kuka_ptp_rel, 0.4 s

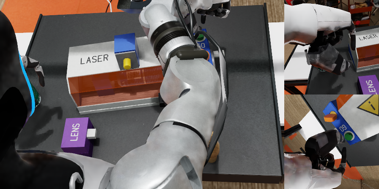R joints -78 -23 52 52 -34 48 39, 471 -165 142, 8 -3 -100, 93 -37 9, 14, tips 10 89 181, 0 119 180, -11 83 117, -28 85 117, -46 87 119. L joints 3 60 11 -28 12 -1 -38, 278 149 167, 9 -41 -91, -91 32 -24, 29, tips 6 -80 184, -4 -127 180, -16 -83 118, -33 -83 117, -51 -87 118. Camera -117 -199 740, 55 19 -81, 11 -98 -16

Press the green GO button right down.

R: PTP_REL {A1 -0.23, A2 0.17, A3 0.33, A4 0.72, A5 0.21, A6 -0.54, A7 -0.01}
R: GRIP(20.0)
L: GRIP(34.2)
